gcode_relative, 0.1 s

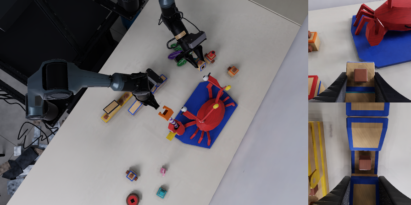R 295 -34 38, 0 2 -100, 99 -16 0, 31. L 411 220 69, 85 -25 -47, -28 -96 -1, 31. Camera 453 -195 964, -12 18 -98, 84 55 0

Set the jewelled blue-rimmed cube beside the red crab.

T1 G91 G1 X0.0 Y0.0 Z0.0 A0.0 B0.0 C0.0 S0.0
T2 G91 G1 X-0.1 Y-1.3 Z-6.1 A-0.2 B0.0 C-0.3 S0.0
